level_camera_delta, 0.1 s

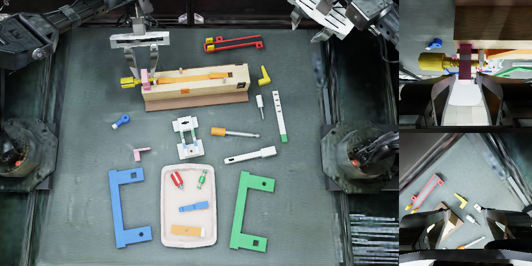R 269 764 454, -3 100 9, 78 8 -62, 45. L -137 874 385, 6 68 -73, 100 1 10, 29. Camera 993, 1 97 25, 100 -1 0

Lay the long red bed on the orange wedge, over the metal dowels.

R500500500500500500501 L500496501500500500501
